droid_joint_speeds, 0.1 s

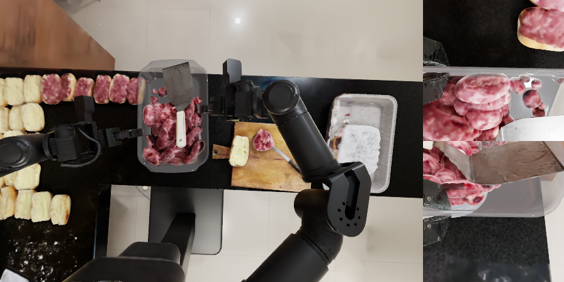R joints -78 -48 79 -76 -148 62 -42, 487 -151 108, 8 43 -90, 7 -90 -43, 7. L joints -84 64 -97 -123 151 16 48, 399 93 103, 24 -41 -88, 6 -90 44, 7. Camera 336 -182 803, 5 1 -100, 4 -100 0

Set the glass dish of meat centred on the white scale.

[0.03, 0.01, 0.00, 0.06, 0.09, 0.04, 0.09, 1.00, 0.04, -0.04, -0.02, 0.02, -0.04, -0.04, -0.03, 1.00]
